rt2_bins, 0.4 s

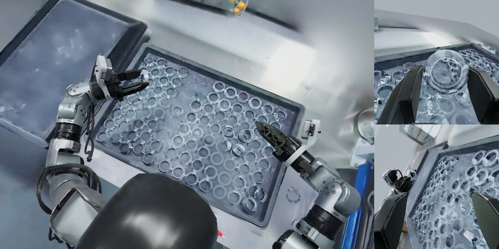R 351 -67 173, 34 93 -14, 45 -29 -84, 61. L 325 265 149, 76 -65 -3, -62 -73 27, 43. Camera 102 -3 710, 28 16 -94, 50 -87 0

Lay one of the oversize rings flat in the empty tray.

0 122 102 116 102 118 117 63 118 160 119 139 158 151 178
